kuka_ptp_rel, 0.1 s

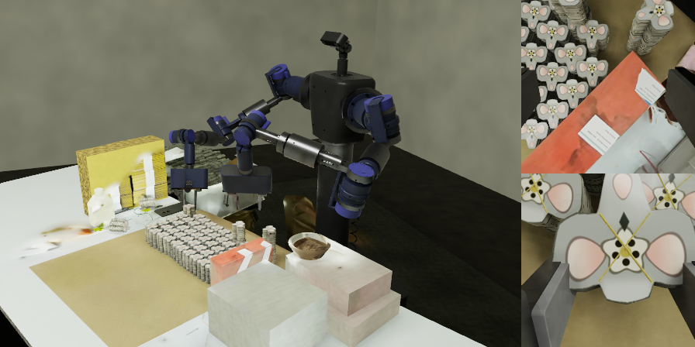R joints 153 -76 -126 -57 53 88 -31, 603 -73 86, 13 35 -93, 94 -35 0, 40. L joints 17 32 -30 -90 -107 94 65, 487 381 269, -18 -40 -90, -91 41 0, 65. Camera 942 1735 904, -32 -88 -34, -94 34 0

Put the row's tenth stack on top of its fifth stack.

R: PTP_REL {A1 0.36, A2 0.13, A3 0.26, A4 -0.43, A5 0.07, A6 0.66, A7 0.28}
R: GRIP(33.8)
L: GRIP(65.5)
